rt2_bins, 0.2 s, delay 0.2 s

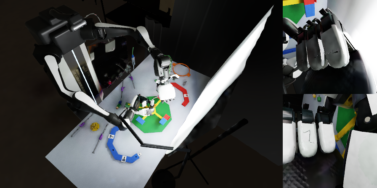R 523 115 127, 53 58 -62, 73 -68 -2, 31, tips 39 95 68, 40 40 73, 23 74 8, 39 72 -5, 53 72 -17. L 542 175 205, -43 -19 -88, 84 -45 -31, 15, tips 31 -92 69, 31 -50 72, 20 -74 9, 32 -73 -5, 47 -73 -20. Camera 792 -290 1024, -36 40 -84, 74 67 0

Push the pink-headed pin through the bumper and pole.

0 128 129 124 126 127 128 255 128 128 128 128 128 128 128 128 128 128 128 128 128 128 128 128 128 128 128 128 128 255 128 128 128 128 128 128 128 128 128 128 128 128 128 128 128
